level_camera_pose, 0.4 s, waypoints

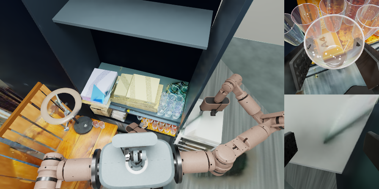R 445 1090 502, -2 100 -1, -100 -2 0, 82. L 11 1380 522, 42 71 57, 80 0 -59, 48. Camera 1483, 0 86 52, 100 0 0
R611772375498600499400498500082 L503845380542571557580500441048

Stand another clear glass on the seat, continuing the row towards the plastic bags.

L470850385515572567598498480042
